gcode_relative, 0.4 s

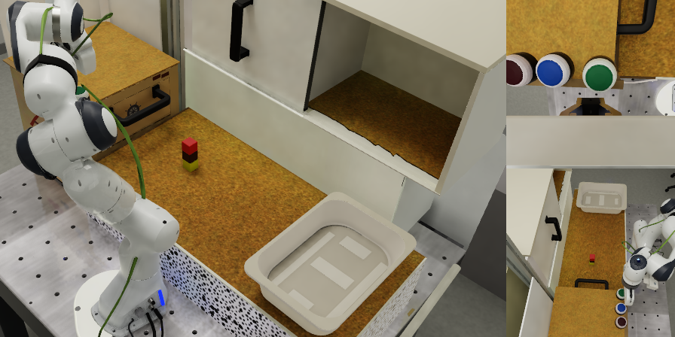R 457 -151 327, 11 -1 -99, -99 0 -11, 0. Camera -886 638 1258, 47 -59 -65, -74 -67 6

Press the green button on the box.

G91 G1 X0.5 Y-0.2 Z0.0
